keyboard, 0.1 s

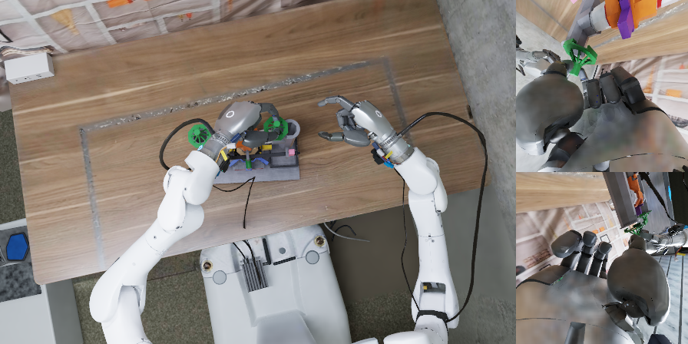R 164 1060 307, -93 36 6, 2 21 -98, 61, tips -58 -124 241, -56 -199 240, -11 -127 172, 11 -127 167, 23 -134 139. L 47 1034 287, 59 80 3, -8 2 100, 12, tips -67 153 217, -68 175 219, -32 148 127, -13 151 125, 2 166 111. Camera 1384, 0 99 16, 100 0 0

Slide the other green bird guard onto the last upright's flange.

R> z2 L> f2 x12
